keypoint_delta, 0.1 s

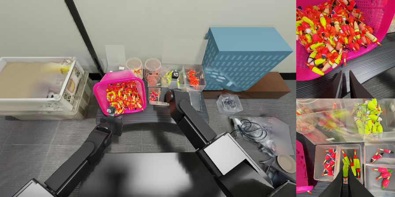R 93 567 353, -14 79 60, 98 20 -3, 7. L -138 610 243, 26 60 76, 95 -3 -30, 12. Base. Camera 656, 0 87 50, 100 0 0

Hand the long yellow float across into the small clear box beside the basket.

R498511504517499507506495506 L497500501502506495493505498 B500500500
